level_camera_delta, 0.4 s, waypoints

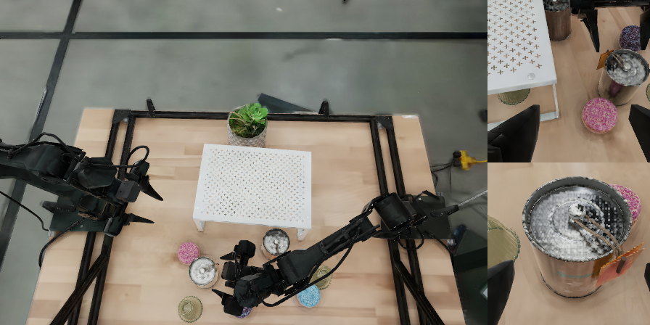R -61 951 119, -76 62 17, 22 1 98, 80. L -221 798 252, 72 66 -21, -27 0 -96, 56. Camera 1041, 0 90 43, 100 0 0

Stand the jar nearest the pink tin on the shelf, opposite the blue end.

R451540510499500500500 L500500500500500500499
